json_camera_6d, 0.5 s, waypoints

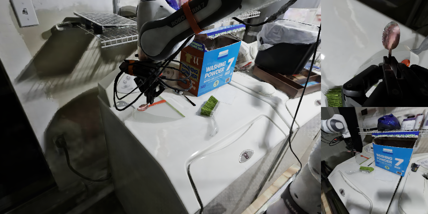R -41 -27 757, -5 81 58, -89 -30 35, 8. Camera 539, 3 -82 -57
{"arm": {"position": [-0.041, -0.027, 0.757], "rotation": [-0.459, 0.499, -0.735, -0.887, -0.302, 0.348], "gripper": 0.008}}

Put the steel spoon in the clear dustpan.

{"arm": {"position": [-0.033, -0.049, 0.819], "rotation": [-0.840, 0.286, -0.461, -0.541, -0.497, 0.678], "gripper": 0.000}}
